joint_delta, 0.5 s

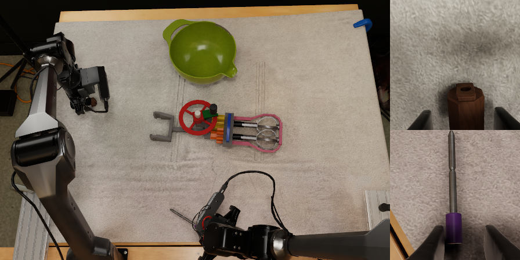R joints 83 89 -33 4 16 20, 89 57 17, 34 50 -79, 84 -54 2, 29. L joints 15 124 -97 69 -1 90, 438 391 24, 0 0 -100, -97 -23 0, 43. Camera -33 17 968, 37 6 -93, 0 -100 -7

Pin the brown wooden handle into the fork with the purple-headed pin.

R498513491487486497501 L500503511490504502499
